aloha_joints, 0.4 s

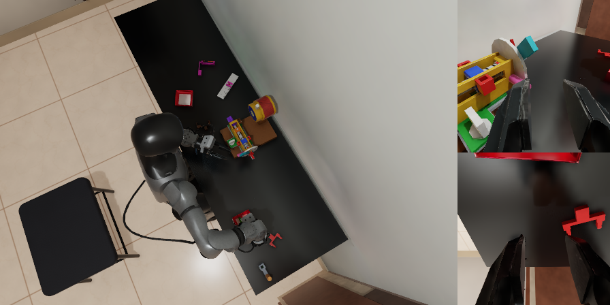R joints -51 -102 80 -3 0 5 47, 186 -388 67, 4 -27 -96, 100 9 1, 35. L joints 3 29 -36 -44 -12 24 1, 219 -32 126, 68 -72 -13, -72 -69 0, 29. Camera 87 -322 1257, 12 25 -96, 90 -44 0
[0.049, 0.513, -0.626, -0.760, -0.213, 0.424, 0.022, 0.36, -0.894, -1.772, 1.403, -0.061, 0.008, 0.090, 0.816, 0.44]

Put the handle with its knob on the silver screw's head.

[0.049, 0.513, -0.626, -0.760, -0.213, 0.424, 0.022, 0.36, -0.838, -1.778, 1.451, -0.061, -0.076, 0.180, 0.747, 0.46]
